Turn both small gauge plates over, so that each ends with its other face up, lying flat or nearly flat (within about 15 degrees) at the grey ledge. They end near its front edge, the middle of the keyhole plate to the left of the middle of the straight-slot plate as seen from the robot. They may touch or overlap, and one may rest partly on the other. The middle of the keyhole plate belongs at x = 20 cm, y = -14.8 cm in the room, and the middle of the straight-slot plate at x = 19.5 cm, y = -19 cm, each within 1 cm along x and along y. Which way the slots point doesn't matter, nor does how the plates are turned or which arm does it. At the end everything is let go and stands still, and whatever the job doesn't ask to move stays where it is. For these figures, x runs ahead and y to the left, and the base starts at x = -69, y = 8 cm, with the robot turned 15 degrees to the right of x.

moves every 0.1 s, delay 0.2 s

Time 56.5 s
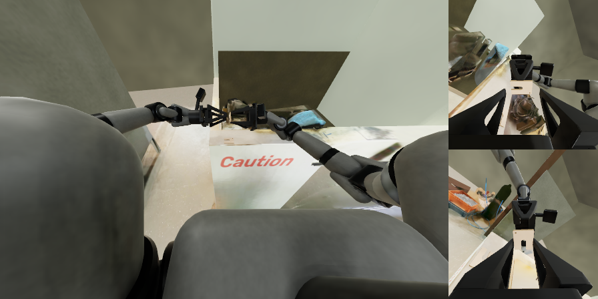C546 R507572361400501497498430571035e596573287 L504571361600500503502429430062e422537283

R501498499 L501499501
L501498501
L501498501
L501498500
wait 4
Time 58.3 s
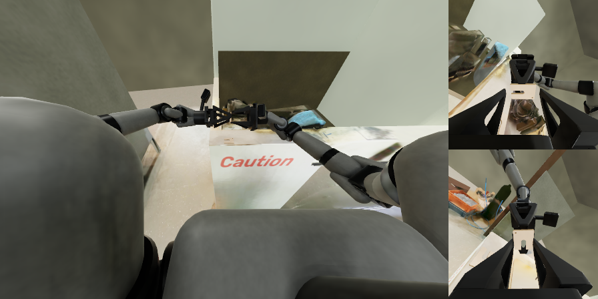C546 R507572361400500497498430571035e596573287 L509572361600501502502428430062e423539285

L501499500501500500488
L500499500501500500488
L500499501500499500488
L500498501500499499488
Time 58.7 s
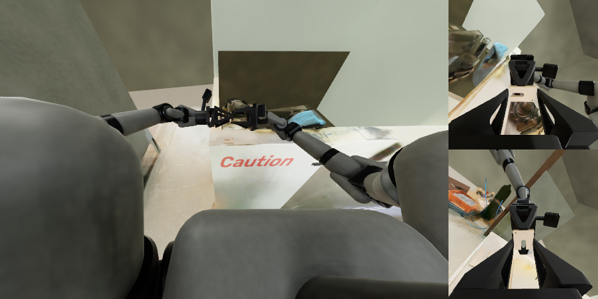C546 R507572361400500497498430571035e596573287 L510572361600500502502429430046e423539285

L501499500501500500488
L501498500501500499488
L501498500501500499494
L501498500501500499494
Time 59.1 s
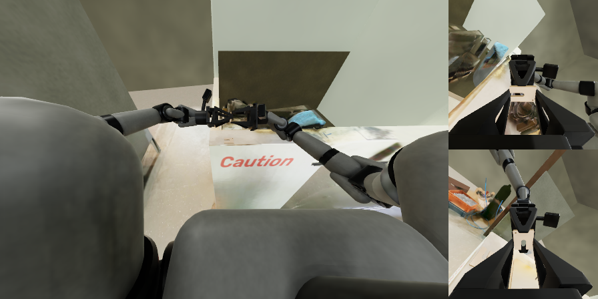C546 R508572361400500498498430571035e596573287 L510572361600501502502429430043e423539285

L501498500501500500494
L500498500500500500504
L500499500
hold
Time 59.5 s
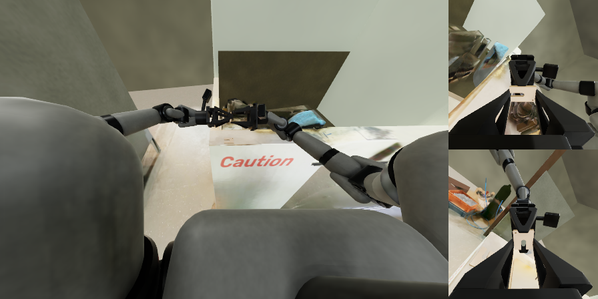C546 R508572361400500498498430571035e596573287 L510572361600500502502429430043e423539285

R500500500500500500520
R500500500500500500520
R505499500500500500514
R509499500
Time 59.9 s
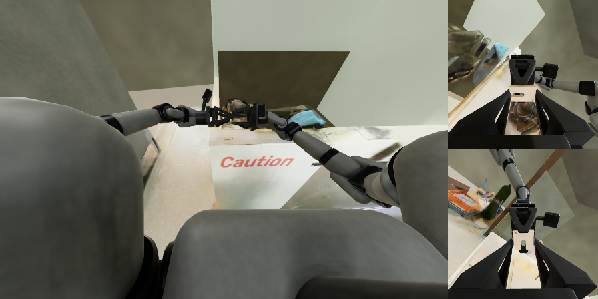C546 R508572361400500498498430571052e597573287 L510572361600500502502429430043e423539285

R523498501 L500499500501501502500
R535498503 L501499500503502505500
R531501504 L502498500503502505500
R529501502 L503499499503504509500
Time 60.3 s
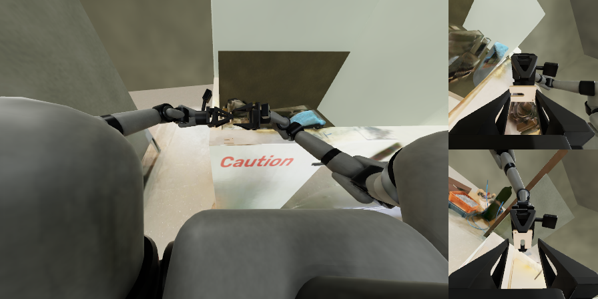C546 R512571361400499496498429570053e598572286 L510572361600502502502429429043e423539285

R533498500 L504501498504506513500
R533498503 L503498500505505512500
R533498503 L504498500506505513500
R532497501 L504501499506506516500
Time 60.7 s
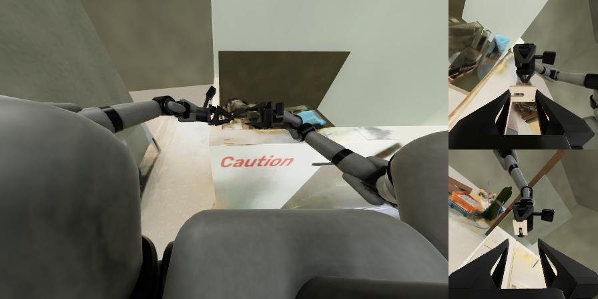C546 R526570362400500497498429571053e602570284 L512572360599516496507434425043e425535287

R537496502 L504500499507507518500
R537496502 L504497500508507518500
R537497501 L504498500508507518500
R537497502 L504499499507507518500
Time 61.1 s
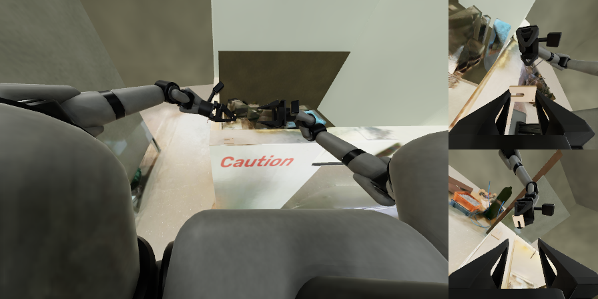C546 R538569362400499496498429571053e605568282 L513573359591539489515444419043e429529289

R537497502 L505499499507508519500
R536496502 L505498499507508518500
R528497501 L506499499507508517500
R521498501 L505502498507508518500
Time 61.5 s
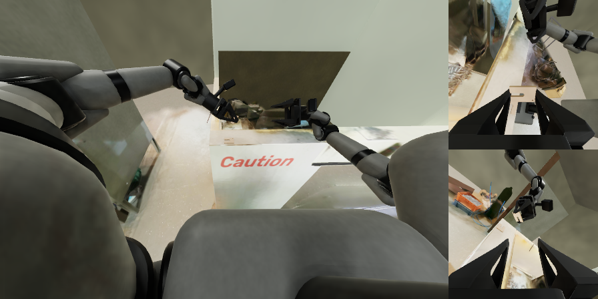C546 R552567363400499496498430571053e606566281 L514574358577562486519457412043e434522292

R511499500 L504507498507508518500
R505499501 L505508498507508518500e516492508
L504510498506507518500e517494509
R502499500 L506510497506508517500
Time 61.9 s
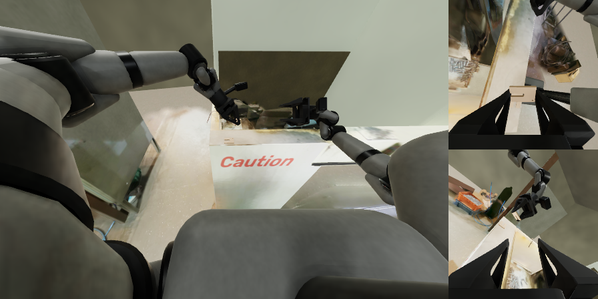C546 R557567363400500496498430571053e607566281 L515578358557581487520471406043e440517295

R502499500 L507509497507509517500
Re501493501 L506509498507508518500
Re502492501 L505509498506508518500
R502499500 L506507498506507516500
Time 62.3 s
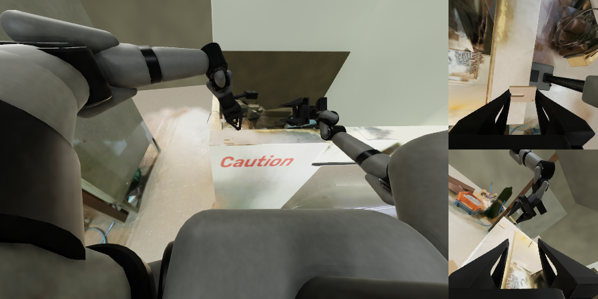C546 R557567363400499497498429570053e607565281 L516583357534594490515484403043e448515297

R502498500 L504503500504504511500
L502502501504503509500
L500504502504503510500
L502505500504504511500
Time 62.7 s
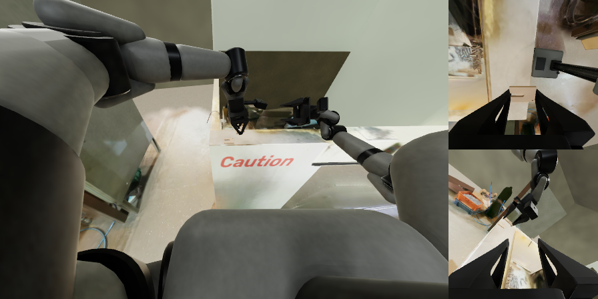C546 R557567363400500497498429570053e607564281 L518586356517598494510492401043e456512299

L503502500503504508500
L502501500503503507500
L500503501503503508500
Re500494502 L500502501502502505500
